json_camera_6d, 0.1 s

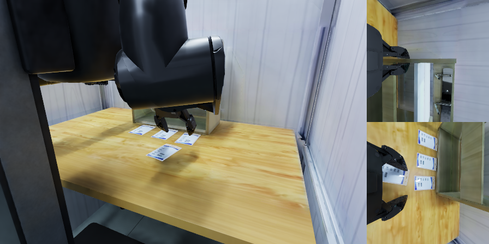R -16 43 736, 20 66 72, 93 11 -36, 83. L -245 -225 970, 42 -17 89, 91 13 -40, 13. Camera 329, 0 -95 -31
{"right": {"position": [-0.016, 0.043, 0.736], "rotation": [0.318, -0.739, 0.593, 0.927, 0.111, -0.359], "gripper": 0.083}, "left": {"position": [-0.245, -0.225, 0.970], "rotation": [0.050, -0.976, -0.212, 0.908, 0.133, -0.398], "gripper": 0.013}}

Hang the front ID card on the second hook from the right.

{"right": {"position": [-0.044, 0.058, 0.725], "rotation": [0.430, -0.644, 0.633, 0.883, 0.153, -0.444], "gripper": 0.084}, "left": {"position": [-0.246, -0.225, 0.970], "rotation": [0.050, -0.976, -0.211, 0.908, 0.132, -0.397], "gripper": 0.000}}
